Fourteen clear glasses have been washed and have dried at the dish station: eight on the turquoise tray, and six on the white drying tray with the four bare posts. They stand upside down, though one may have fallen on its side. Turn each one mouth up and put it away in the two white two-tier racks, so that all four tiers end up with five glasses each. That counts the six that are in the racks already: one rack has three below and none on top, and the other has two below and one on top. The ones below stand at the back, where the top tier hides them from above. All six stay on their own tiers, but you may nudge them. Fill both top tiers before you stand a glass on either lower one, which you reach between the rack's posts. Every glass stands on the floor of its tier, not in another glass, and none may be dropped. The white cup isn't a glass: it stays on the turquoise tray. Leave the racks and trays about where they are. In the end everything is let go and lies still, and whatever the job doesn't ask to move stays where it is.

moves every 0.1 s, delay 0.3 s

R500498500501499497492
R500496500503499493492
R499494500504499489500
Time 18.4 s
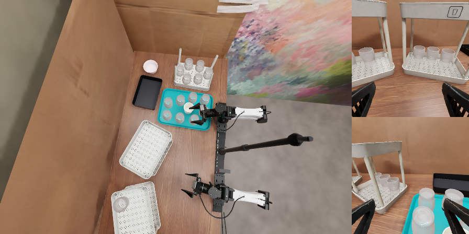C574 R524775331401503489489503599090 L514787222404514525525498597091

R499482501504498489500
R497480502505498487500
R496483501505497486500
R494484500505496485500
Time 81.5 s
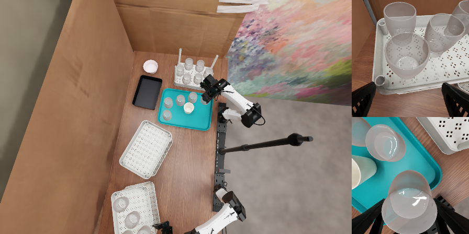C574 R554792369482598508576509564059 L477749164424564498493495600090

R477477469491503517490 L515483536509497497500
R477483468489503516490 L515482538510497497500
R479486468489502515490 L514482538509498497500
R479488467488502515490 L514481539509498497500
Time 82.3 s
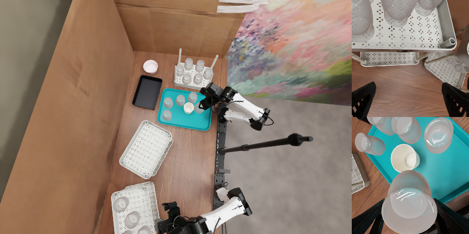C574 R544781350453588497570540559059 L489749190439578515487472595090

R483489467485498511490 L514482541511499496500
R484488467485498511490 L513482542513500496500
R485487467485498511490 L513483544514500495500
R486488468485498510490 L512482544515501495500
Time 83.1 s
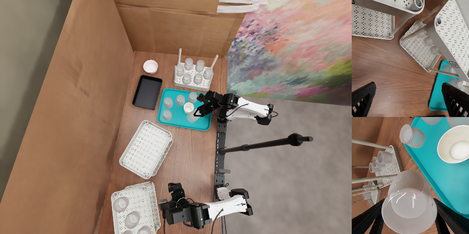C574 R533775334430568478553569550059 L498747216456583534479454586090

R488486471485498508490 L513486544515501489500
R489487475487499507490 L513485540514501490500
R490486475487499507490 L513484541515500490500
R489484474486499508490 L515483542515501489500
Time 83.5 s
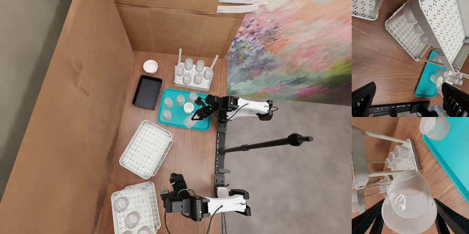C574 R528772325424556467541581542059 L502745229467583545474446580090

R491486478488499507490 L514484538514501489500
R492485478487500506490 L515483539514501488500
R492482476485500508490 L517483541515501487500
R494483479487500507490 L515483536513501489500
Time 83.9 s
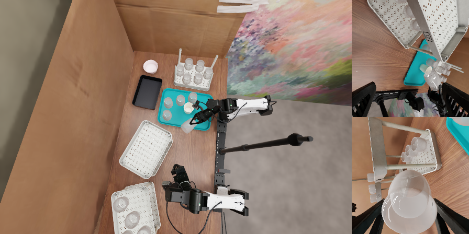C574 R524767316420542457530590532059 L506743240477581555468441574090

R495483481486500506490 L517484537514501487500
R493482482486501507490 L517484538513501486500
R494484485489501506490 L515486532512502488500
R496488489490502503490 L512488530510501489500
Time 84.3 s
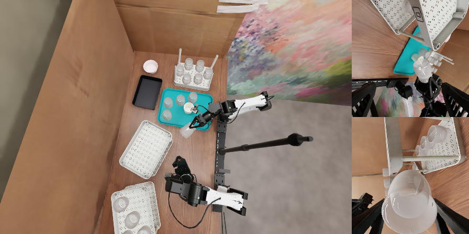C574 R521762308418527450520596519059 L511740251488577563461438568090

R495490491491502503490 L510489528509501491500
R496488491491502504490 L510490528509502492500
R496490492492501503490 L509492524508501493500
R497493494494501502490 L508494520507501493500
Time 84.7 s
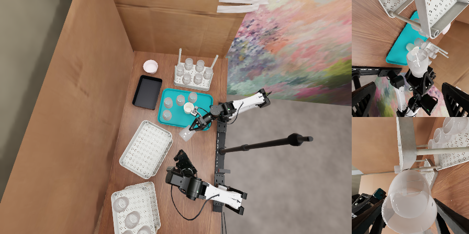C574 R520758303417514446512599507059 L515738260498572569453438563090

R498492494494501502490 L507498516505501494500
R499491493494501502490 L505501514504501496500
R499490493494501502490 L504502513503502498500
R499491494494501502490 L506503511502502498500
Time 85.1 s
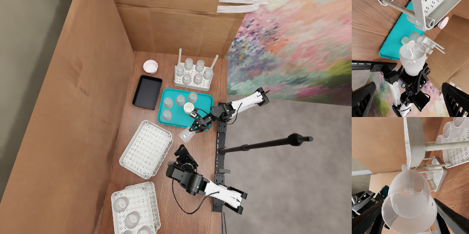C574 R520755300416507446508600499059 L516737266502568573450437560090

R499492494494501503490 L506502511
R499493495495501502490 L505501509
R499496497497501501490 L505499506
R498497499 L504498503
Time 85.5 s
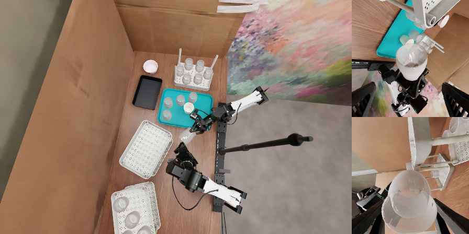C574 R520753298417501445506600493059 L516738269503567574449438559090

R498496499 L504498502
R499495499 L504497502
R499495499 L504497502
R499496499 L504497502
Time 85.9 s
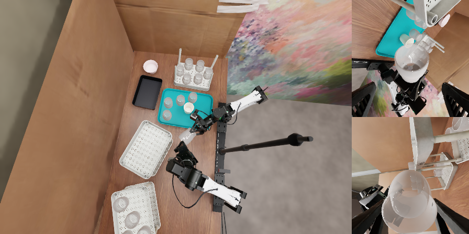C574 R520753297417499445506599490059 L517739271504567574448438559090

R499496499 L503497502
R500497499 L503497501
R500497499 L502497500
R500496500 L502497500
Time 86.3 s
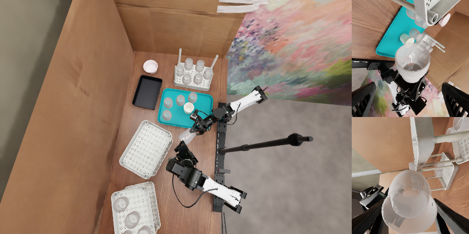C574 R520752297416498445505599490059 L517739271505567574448438559090

R500497500 L501497500
R500497500
R500497500
R500497500
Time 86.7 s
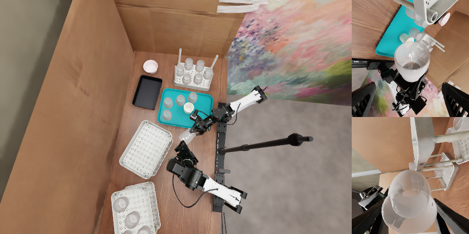C574 R520752297416498446505599490059 L517739271505567574449438559090

R500497500
R500497500
R500497500
R500497500
R500497500
R500497500
R501497500
R501497500
R501497500
R501497500
R501497500
R500498500
hold
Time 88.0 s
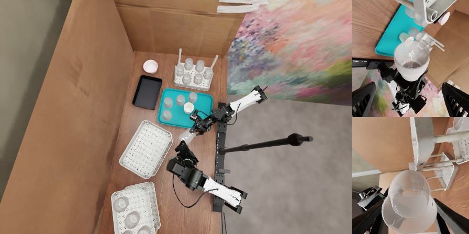C574 R520752297416498446505599490059 L517739271505566575449437559090

hold
hold
hold
L499508509501502498500
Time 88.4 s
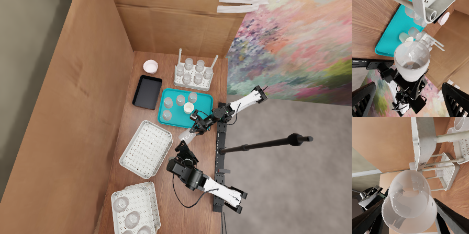C574 R520752297416498446504599489059 L517738271505566575449437559090

L498516518503504495500
L498524525502505495500
L500535527499504493500
L502537527497502494500
L503536525496499495500
L503532520495498495500
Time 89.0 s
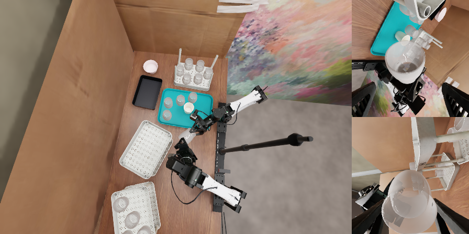C574 R520752297416498446504599489059 L516740276506563577452434558090

L502529516495497496500
L501521509496497497500
L501516503496498497500
L500513500496498498487
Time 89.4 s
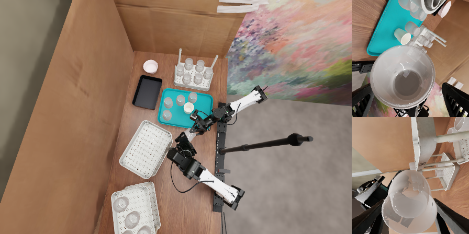C574 R520752297416498446504599490059 L517746284509562578453434559090

L500512500497499499487
L500512500497499499493
L500512500497499499500
L500512500497499499500
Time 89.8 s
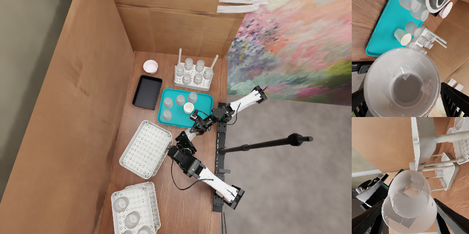C574 R520752297416498446504599489059 L518748286509563577452435558081

L500512500497499499500
L500509500498499499475
L500506500498499500475
L500504499499500499483
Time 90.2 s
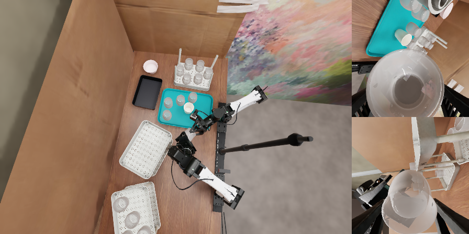C574 R520752297416498446504599489059 L518749286509563577451436559078

L500504499499500499483
L500504499499500500483
R500500500500500500524 L500504499
R500500500499500500524 L500503499
R500500500500500500517
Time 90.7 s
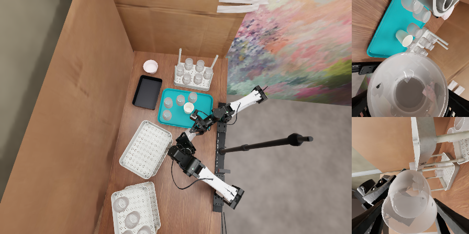C574 R520752297416498445505599490059 L518750286509564576451436559070

R500503500 L500496501
R500503500 L500496501
R500503500 L500496501
R507504505 L492492496502501501490
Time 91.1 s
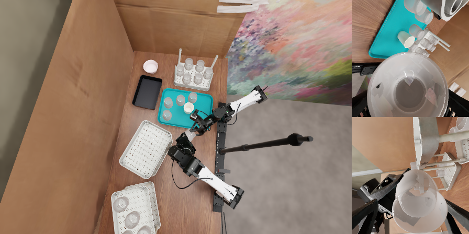C574 R520751297416497445503599489082 L518751286509565575450437560070

R514505511500499499500 L483487491504501502490
R523505517501499499500 L475488484499499508490
R526508521503500499500 L468492476493496514490
R514514520508502494500 L472494473489496517490
R499516517513503490500 L474490473488497520490
R489524517516504486500 L477487472487497521490
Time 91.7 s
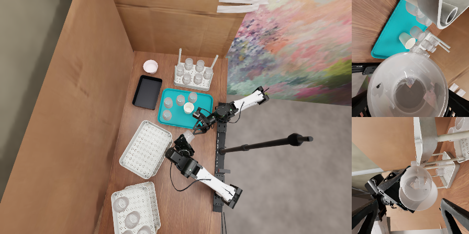C574 R526750301416496445503599489082 L515751282508568573449440562070

R487529517517503484500 L477486470486496521490
R488535519517502482500 L478484467486495521490
R489535520516502482500 L478480464486495521490
R491534522515501482500 L478477462485495522490
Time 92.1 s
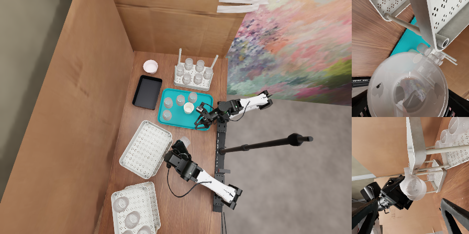C574 R527752309413511451513599500082 L510752274495579561456444570070

R493533523515501482500 L478473460485495523490
R494532526515501482500 L477473459485495522490
R496531529515501482500 L477472457484494522490
R498530533515502482500 L476472458484494522490
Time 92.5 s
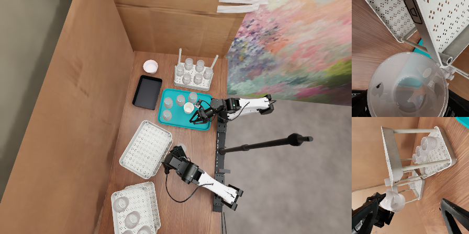C574 R524761317416537461534593514082 L505752265482587545460451578070

R499529536516503482500 L477473458484495521490
R500522527512501487500 L483475466488496517490
R502522530513501487500 L481473467488496518490
R505526535514502483500 L478470465487495520490
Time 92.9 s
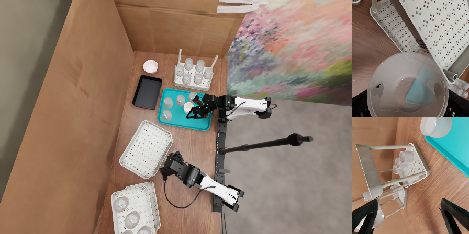C574 R523769327424559472554581524082 L499750254467590529464460584070

R504521529511502486500 L482471471490496518490
R505521532512501485500 L481474468488495517490
R509522537513502482500 L482478465485495516490
R508519530511501485500 L485479470488495514490
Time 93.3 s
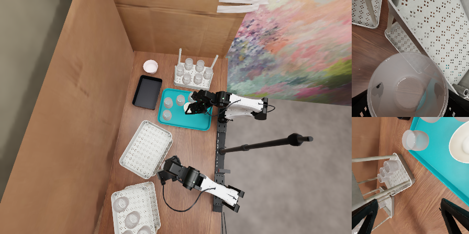C574 R523774336434573480566568530082 L494749247457589516466468588070

R510520533512500484500 L485480468486495514490
R513520537512501482500 L484481466484495514490
R511519532510501485500 L487483470487495513490
R513519533511500483500 L488482467485494513490
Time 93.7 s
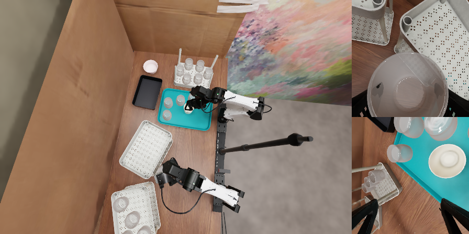C574 R524777345445583489576555535082 L489747240448585504467476591070

R517518537511500480500 L488479465483494514490
R514517532509501483500 L490479469486494513490
R517520534510501481500 L491478468485493513490
R520521535510501479500 L489476468484493513490
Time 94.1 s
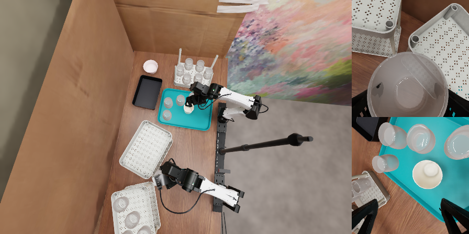C574 R526780355457590498583541539082 L484746235441580492467484593070

R518520530508501481500 L492478472486493512490
R518522528507500482500 L492478472487493511490
R517521526506500484500 L492479473488493510490
R517521525505501484500 L491478473489493510490
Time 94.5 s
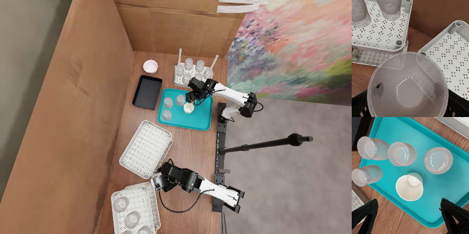C574 R528783365471596507588524541082 L480744230434573481465493593070

R516520521504501485500 L492480474489493509490
R513515516503501488500 L494484478491494508490
R511516511502501491500 L494487481494495506490
R509516508501501493500 L494488482496496505490
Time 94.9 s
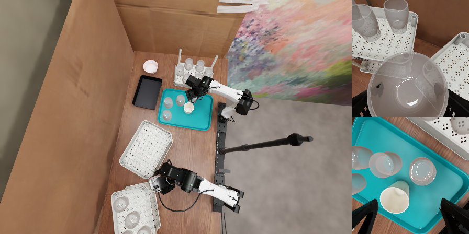C574 R530787372483598512590511542082 L477742226430566472463499593070

R509518506500501494500 L493487483497496505490
R510521504499501493500 L492488484497496505490
R512523502499501493500 L492488486498497504490
R514526501498501492500 L491489487498497504490
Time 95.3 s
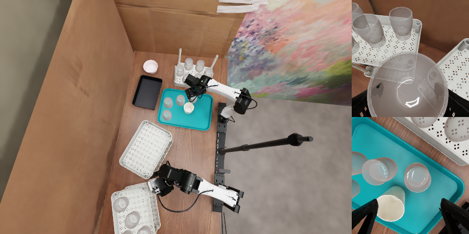C574 R530788376486598515590507542082 L475741223429563469461502592070

R516527500497501491500 L490489489499497504490
R516525498497501491500 L492488492499498505490
R516522497497501491500 L493485493500498506490
R517521496497501491500 L495484493500498506490
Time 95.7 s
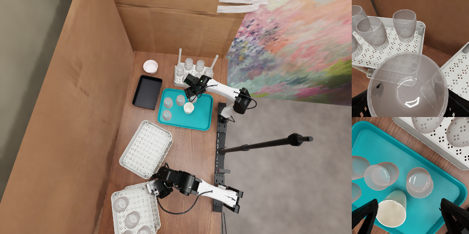C574 R528790378484597517590508543082 L474741221429562467460504592070

R516520497497501491500 L496485493500498505490
R516520497497501491500 L496485493500498505490
R516520497497501491500 L496485493500497505490
R514516497498501493500 L496486494500498505490
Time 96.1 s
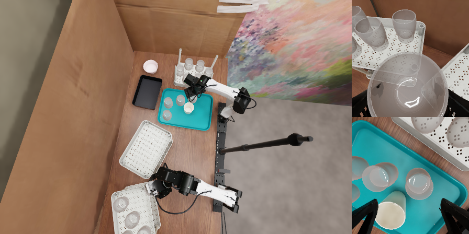C574 R528790378484597517590507543082 L473741220429562467461504592070

R509509498499501496500 L497490496500498504490
R505504499 L499495496
R503501500 L500497497
R502501499 L500498498
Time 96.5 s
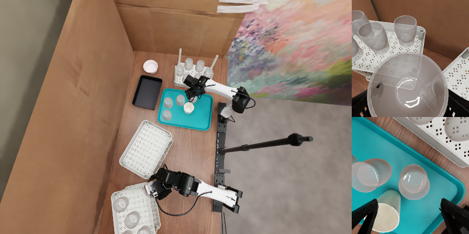C574 R531795377490598515591503542082 L472739220427560467460502591070

hold
hold
hold
hold
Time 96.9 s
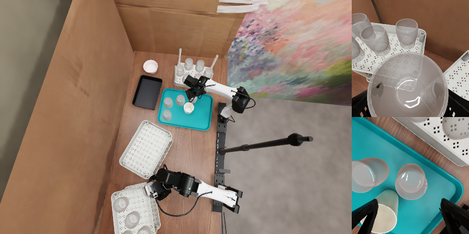C574 R532796377491599515591502542082 L472738219427559466459502591070

hold
R499505500500500499500 L493502495
R500512501 L485503489
R499515502 L476505480
R498515503 L471508477
R498510503 L478508486501504498490
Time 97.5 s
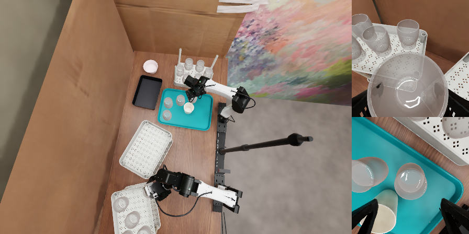C574 R533796377492599514591501542082 L471738217427558464457502590070

R498509504 L478512488501505498490
R497510504 L476514487501506499490
R498509504499500500500 L480512490501505499490
R498509503 L487527493500505495490
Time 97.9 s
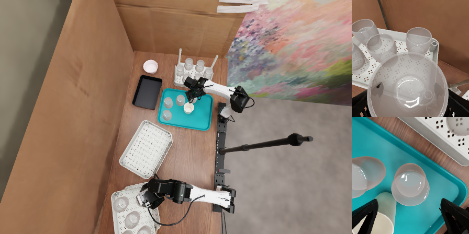C574 R533801377493599514591501542082 L463740208428558461454502589070

R498509503 L490538499501505494490
R497510502 L492546500501505493490
R497512502 L498549500501505492490
R497513503 L500543502501504494490
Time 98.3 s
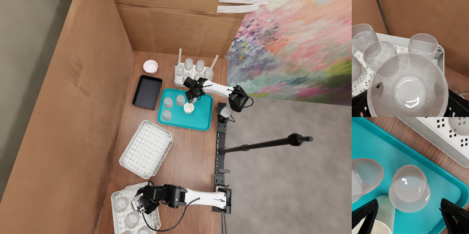C574 R533803378493599514591500541082 L456742203427556461454502589070

R497513503 L502531504502504496490
R497513503500500501500 L503520505502504499490
R497508503 L502509505502504500490
R498503502 L503504505502503500490
